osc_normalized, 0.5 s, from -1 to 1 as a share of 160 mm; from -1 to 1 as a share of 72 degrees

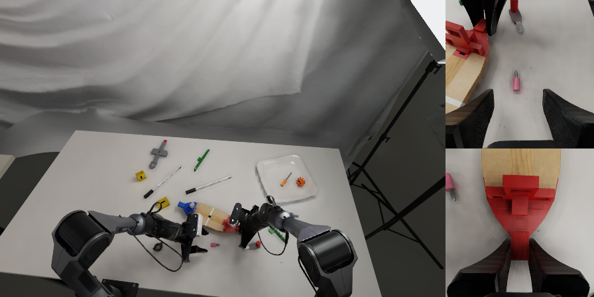R 273 -102 23, 10 35 -93, 96 -29 -1, 18. L 206 31 46, 4 -71 -70, -100 -6 1, 56. Camera -70 -37 919, 64 3 -77, 9 -100 3

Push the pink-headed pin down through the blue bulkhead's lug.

[0.000, 0.000, 0.000, 0.000, 0.000, 0.000, 0.94, 0.015, -0.073, -0.067, 0.005, -0.001, 0.019, 0.45]
